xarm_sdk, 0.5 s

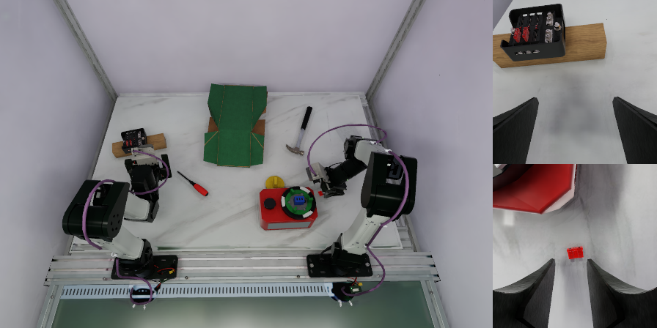R 256 -295 31, -11 54 -84, 99 15 -3, 37. L 353 330 77, 95 23 -22, 21 -97 -9, 84. Camera -184 -6 960, 51 -1 -86, -1 -100 0
right.set_servo_cartesian([255.8, -295.4, 31.1, -178.2, -33.1, 97.9])
right.set_gripper_position(373)
left.set_servo_cartesian([352.5, 329.8, 77.1, -158.0, -76.2, -9.2])
left.set_gripper_position(850)

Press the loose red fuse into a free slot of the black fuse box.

right.set_servo_cartesian([260.8, -291.0, 7.9, -179.0, -34.8, 98.3])
right.set_gripper_position(368)
left.set_servo_cartesian([352.6, 329.8, 77.3, -158.0, -76.2, -9.2])
